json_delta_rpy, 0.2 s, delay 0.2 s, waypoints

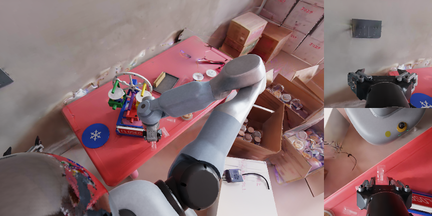R 287 -273 26, -1 0 -100, 52 85 0, 36. L 532 191 220, 94 -17 -28, -17 -98 4, 104. Camera -22 -100 883, 44 -33 -83, -59 -81 0

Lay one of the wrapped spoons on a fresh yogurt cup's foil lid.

{"right": {"position": {"x": -4.2, "y": 3.0, "z": -7.6}, "rotation": {"roll": 0.0, "pitch": -0.1, "yaw": 2.4}}}
